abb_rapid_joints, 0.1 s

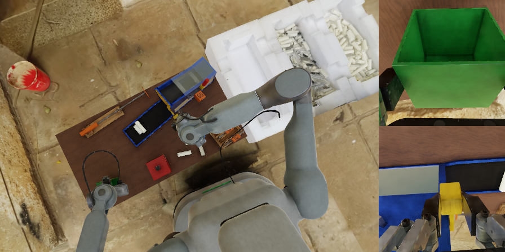R joints 33 72 -80 109 -26 9 -67, 422 50 358, 32 10 -94, -31 95 -1, 24. L joints -27 8 94 -119 24 21 62, 241 492 253, 4 24 -97, -99 17 0, 88. Camera 275 58 1493, 8 -4 -100, -38 -92 0
T_ROB_R: MoveAbsJ [32.6,72.0,-79.6,108.9,-26.2,9.2,-66.9], vmax, fine, tool0;
T_ROB_R: g_MoveTo 24.1;
T_ROB_L: MoveAbsJ [-27.0,8.4,94.4,-118.6,24.1,21.1,62.4], vmax, fine, tool0;
T_ROB_L: g_MoveTo 88.0;

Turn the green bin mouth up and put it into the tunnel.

T_ROB_R: g_MoveTo 0.0;
T_ROB_L: MoveAbsJ [-30.1,6.1,92.1,-114.8,16.2,17.9,63.3], vmax, fine, tool0;
T_ROB_L: g_MoveTo 47.4;
